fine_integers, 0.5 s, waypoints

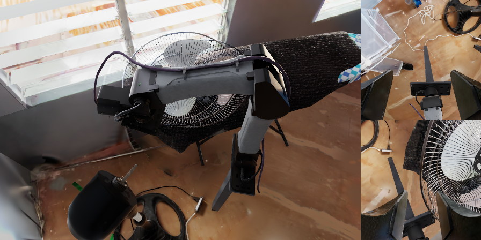R 301 -339 147, 21 -39 -89, -13 -92 37, 44. L 276 356 305, 44 -1 -90, -1 -100 0, 87. Camera 157 12 756, 10 -51 -85, -98 -18 0
30081,-33896,14723,27237,-1262,3348,4416,27570,35600,30542,30522,-172,7119,8700

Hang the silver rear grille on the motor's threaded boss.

30814,-36726,8587,26668,-1442,3007,4310,27569,35599,30542,30522,-173,7119,8700
